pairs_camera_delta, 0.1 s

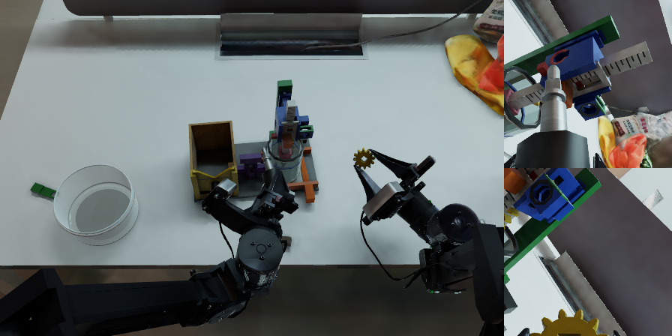R 213 -11 830, -65 -71 28, 57 -70 -43, 39. L 36 25 756, 19 -77 61, 43 -49 -76, 33. Camera 852, 0 -51 -86

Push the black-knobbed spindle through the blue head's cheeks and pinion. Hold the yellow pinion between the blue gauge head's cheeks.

R: position x=-4 y=-12 z=+0 rotation rx=+7.3 ry=+1.8 rz=-8.7 grip=-39 | L: position x=+36 y=+4 z=-7 rotation rx=+3.7 ry=+11.5 rz=-3.0 grip=-33
